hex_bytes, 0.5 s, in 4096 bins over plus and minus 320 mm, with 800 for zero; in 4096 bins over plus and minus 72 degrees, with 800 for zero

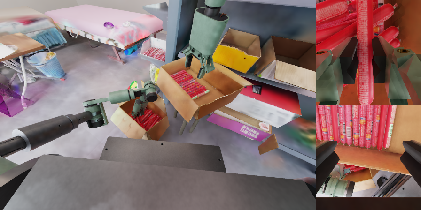R 149 266 389, 4 99 12, 51 8 -86, 67. L -168 708 445, -36 93 -1, -75 -29 -59, 13. Base. Head 5 52. Camera 876, 0 79 62, 100 0 0

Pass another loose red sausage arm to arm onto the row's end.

57F6E47DA9F674973D3BD7FB83157C8CD8C19D2FFF800800800800800
